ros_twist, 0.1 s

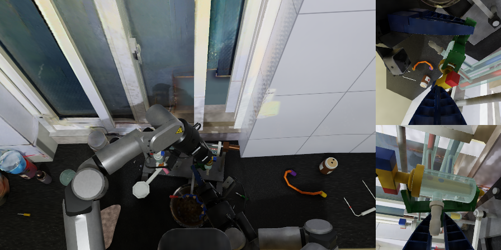R 412 -34 227, 90 43 -6, 6 -25 -97, 13. L 428 -92 310, -5 -50 -87, 84 45 -31, 0. Camera 45 -24 1316, 45 1 -89, -1 -100 -2

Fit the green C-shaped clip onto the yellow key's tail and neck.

right_twist: {linear: {x: 0.002, y: -0.004, z: 0.011}, angular: {x: 0.13, y: 0.08, z: 0.00}}
right_gripper: {position: 0.000}
left_twist: {linear: {x: 0.000, y: 0.000, z: 0.000}, angular: {x: 0.00, y: 0.00, z: 0.00}}
left_gripper: {position: 0.000}
